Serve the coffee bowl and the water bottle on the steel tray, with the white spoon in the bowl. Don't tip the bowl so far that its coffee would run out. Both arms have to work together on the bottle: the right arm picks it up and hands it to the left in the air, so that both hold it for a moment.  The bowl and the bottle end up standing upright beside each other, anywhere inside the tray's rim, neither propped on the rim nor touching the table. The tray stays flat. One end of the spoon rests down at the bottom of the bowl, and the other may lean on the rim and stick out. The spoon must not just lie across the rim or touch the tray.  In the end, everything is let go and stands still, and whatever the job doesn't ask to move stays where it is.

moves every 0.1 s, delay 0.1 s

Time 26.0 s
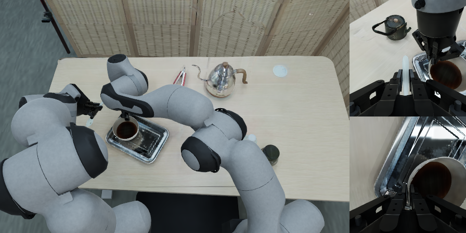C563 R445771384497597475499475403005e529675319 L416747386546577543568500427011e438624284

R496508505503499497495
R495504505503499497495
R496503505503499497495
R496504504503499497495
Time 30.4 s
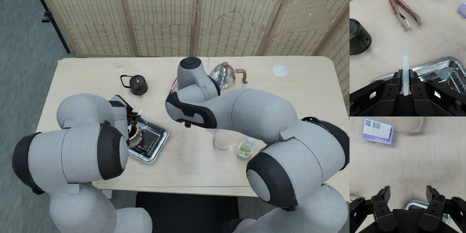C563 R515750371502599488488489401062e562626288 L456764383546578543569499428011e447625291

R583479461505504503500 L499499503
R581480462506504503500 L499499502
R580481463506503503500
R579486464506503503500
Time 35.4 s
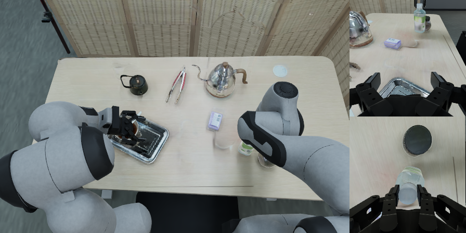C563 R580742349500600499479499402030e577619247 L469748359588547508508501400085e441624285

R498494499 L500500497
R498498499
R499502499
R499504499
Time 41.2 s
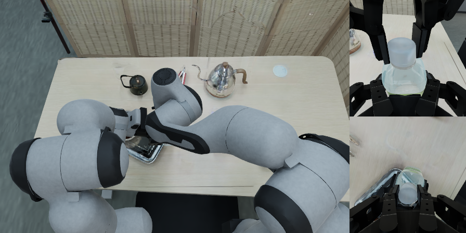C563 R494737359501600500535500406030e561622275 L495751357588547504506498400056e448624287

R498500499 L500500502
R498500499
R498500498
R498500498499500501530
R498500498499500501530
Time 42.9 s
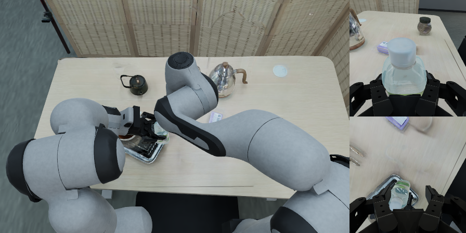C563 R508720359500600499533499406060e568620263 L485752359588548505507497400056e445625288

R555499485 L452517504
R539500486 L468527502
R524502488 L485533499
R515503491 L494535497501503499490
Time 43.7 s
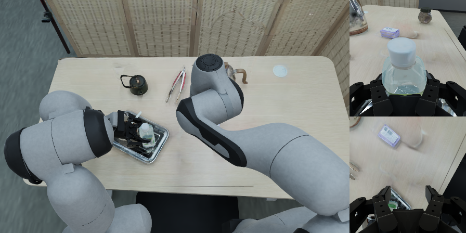C563 R523718355501600499533499406060e573619253 L471764360588547504507496400056e437631300

R508504497 L496503502
R506502498 L496502502
R503501500 L497502501
L497502500
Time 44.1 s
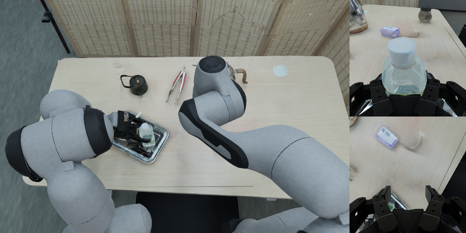C563 R526719354501600498534498406060e573619251 L471765361588547504506496400056e437632301

R498500502 L497502500
R498500502 L497502500
R498501502 L497502500
R498501501 L498502499
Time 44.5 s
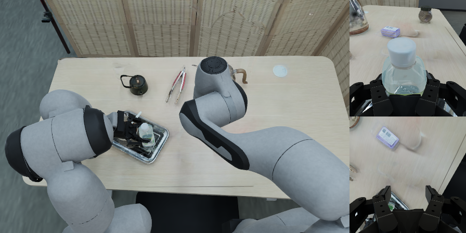C563 R526719354500600500535499406060e573619251 L470765361588547504506498400056e437632301

L499502499
L500502498
L500502498
L500502498
L500502498
L500502498
L500502498499500500524
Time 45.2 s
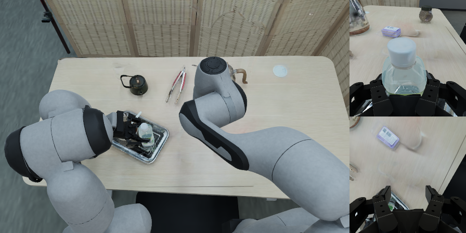C563 R526719354500600500535500406060e573619251 L470765361588547505507498400056e437632301

L500502498499500500524
L500502498499500500524
L501500498499500500518
L490492499500501499509
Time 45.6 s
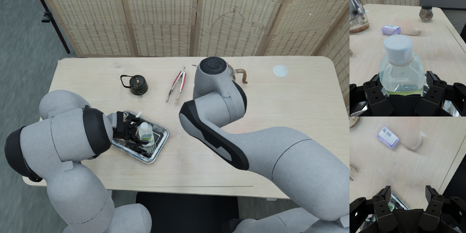C563 R526719354500600500535500406060e573619251 L470766361588548505507498400075e436632301

L478484500
L462474499
L451465498
L446453497
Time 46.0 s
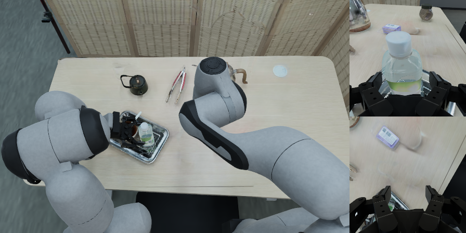C563 R525719354500600500535499406060e573619251 L464764361588548506507499400080e435632300

L447444496
L459447496497501499500
L470454496496501500500
L485469496496502500500
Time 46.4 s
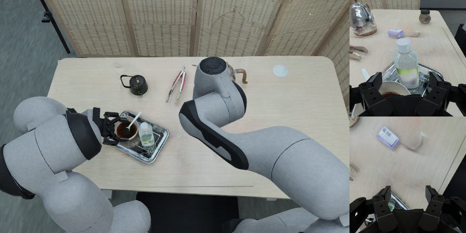C563 R525719354500600500535499406060e573619251 L448752361588547508508501400080e433629293

L495480496495502500500
L500488495495502499500
L500491495495502499500
L500492495496502499500
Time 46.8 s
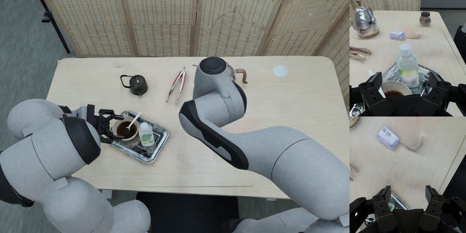C563 R525719354500600500535500406060e573619251 L446748361588547508509501400080e433627290

L500492495496502499500
L499492497496502500500
L499494499
L499495501
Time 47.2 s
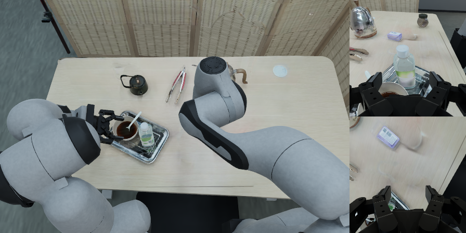C563 R525719355500600500534500406060e573619251 L446747359588547505507498400080e433627290

L501498501
hold
hold
hold
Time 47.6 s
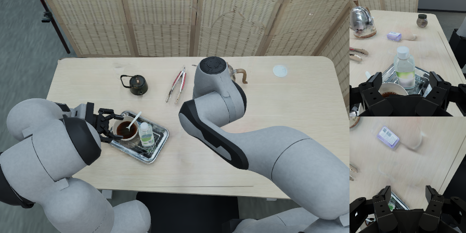C563 R525719355500600500534500406060e573619251 L446746360588547504506497400080e434627289

hold
hold
hold
hold
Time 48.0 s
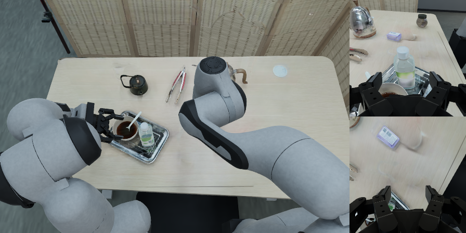C563 R525719355500600500535500406060e573619251 L446746360588547504506497400080e434627289

hold
hold
hold
hold
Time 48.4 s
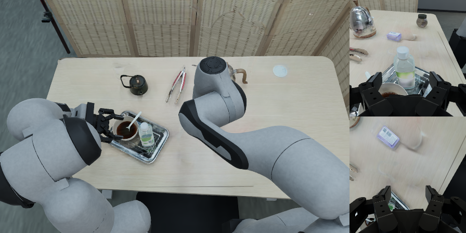C563 R525719355500600500535500406060e573619251 L446746360588547504506497400080e434627289

hold
hold
hold
hold
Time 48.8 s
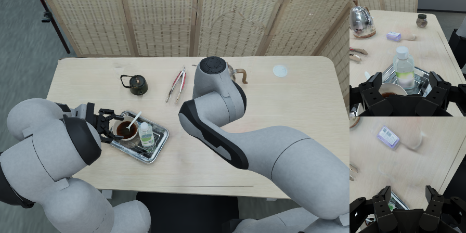C563 R525719355500600500535500406060e573619251 L446746360588547504506497400080e434627289

done
